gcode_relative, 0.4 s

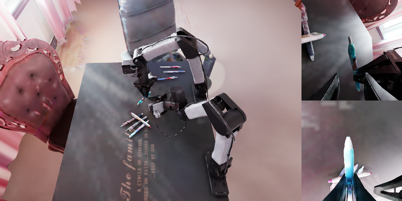R 332 -186 82, -10 42 -90, -86 42 29, 10. L 306 -120 107, 83 -41 -38, 10 -56 82, 37. Camera 316 455 948, -1 -57 -82, -100 2 0

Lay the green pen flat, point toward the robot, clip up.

T1 G91 G1 X-4.7 Y-6.5 Z0.6 A1.1 B0.6 C-1.3 S4.1
T2 G91 G1 X3.2 Y-9.8 Z-5.2 A-1.2 B-0.7 C0.5 S36.3
